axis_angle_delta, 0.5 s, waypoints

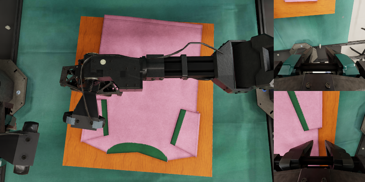R -4 132 126, 2 19 -98, 14 97 19, 34. L -145 295 223, 1 0 -100, -99 13 -1, 36. Camera -142 -4 782, 19 2 -98, 1 -100 -2

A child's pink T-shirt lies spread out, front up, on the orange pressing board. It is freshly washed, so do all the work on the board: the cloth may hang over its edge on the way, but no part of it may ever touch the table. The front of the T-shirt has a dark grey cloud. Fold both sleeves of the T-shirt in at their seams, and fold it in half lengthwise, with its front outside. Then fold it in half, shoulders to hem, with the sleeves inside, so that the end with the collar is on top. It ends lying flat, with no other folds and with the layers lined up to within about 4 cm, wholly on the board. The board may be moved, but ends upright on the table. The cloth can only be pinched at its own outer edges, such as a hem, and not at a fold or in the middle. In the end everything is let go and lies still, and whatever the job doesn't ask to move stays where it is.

right position: -0.1 -0.2 -2.7; rotation: -0.99 -0.09 -0.07 1.4; gripper: 2.2
left position: 0.0 0.0 0.0; gripper: 3.8
